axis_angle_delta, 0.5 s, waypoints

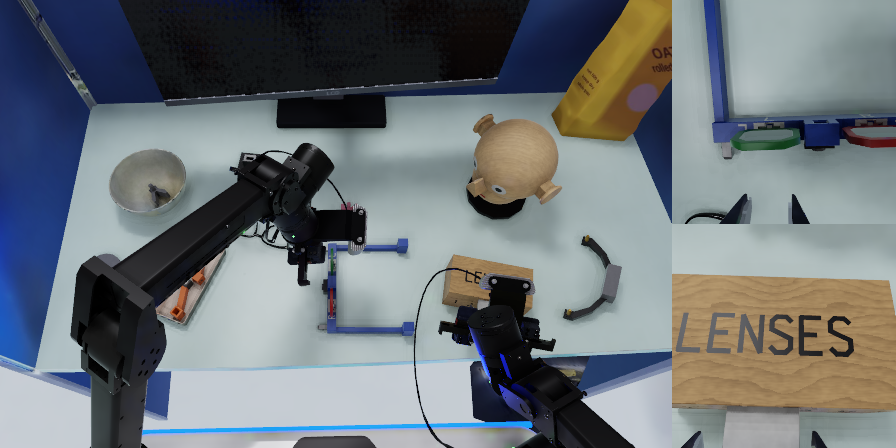R 242 -267 61, 69 -14 -71, -21 -98 -1, 53. L 346 17 96, 1 -27 -96, -100 6 -2, 21. Camera -4 -5 864, 46 -1 -89, -2 -100 0

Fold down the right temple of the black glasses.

right position: -1.5 0.0 1.1; rotation: -0.45 0.65 -0.61 1.1; gripper: 5.4
left position: 2.8 11.9 2.4; rotation: 0.19 -0.91 -0.36 23.1; gripper: 0.0
